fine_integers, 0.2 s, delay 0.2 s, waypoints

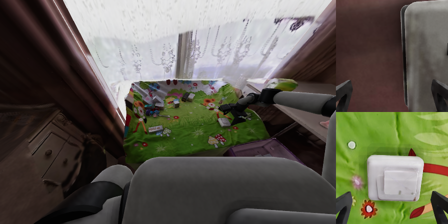R 462 -341 56, -2 17 -99, 100 8 -1, 88. L 90 291 -298, 21 -1 -98, -6 -100 0, 89. Base. Camera 63 59 535, 69 0 -72, 0 -100 0
46185,-34056,5603,-20336,-22122,-1632,8827,8969,29107,-29793,31208,-909,3301,8946,0,0,0

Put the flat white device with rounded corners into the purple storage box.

46408,-33823,5560,-20356,-22129,-1639,8982,8904,29091,-29803,31177,-909,3506,8955,0,0,-4
